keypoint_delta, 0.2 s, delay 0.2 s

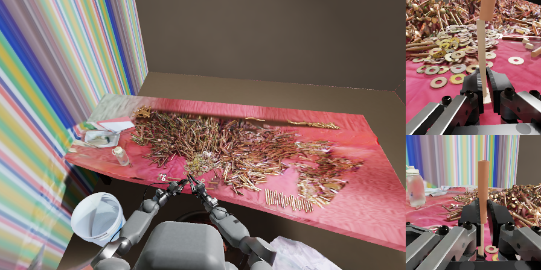R -54 1174 683, -59 -14 79, 80 0 60, 11. L -66 1252 696, 67 21 71, 73 0 -69, 7. Camera 1287, 2 76 65, 100 -3 0

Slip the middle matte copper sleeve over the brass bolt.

R497501504509510508490510494 L501500500494499505504499495
